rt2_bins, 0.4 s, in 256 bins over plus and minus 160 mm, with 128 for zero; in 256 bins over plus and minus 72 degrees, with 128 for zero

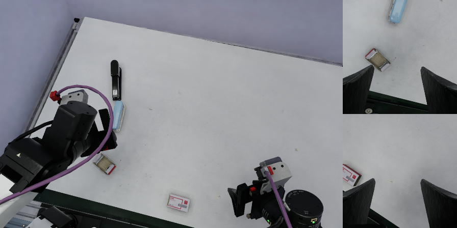R 214 -173 144, 62 45 -65, 47 -87 -15, 76. L 258 238 164, 55 8 -83, 39 -91 17, 75. Camera 151 14 763, 34 7 -94, 21 -98 0

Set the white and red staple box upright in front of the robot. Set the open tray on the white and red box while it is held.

0 88 180 90 131 113 191 50 112 148 85 117 172 172 55
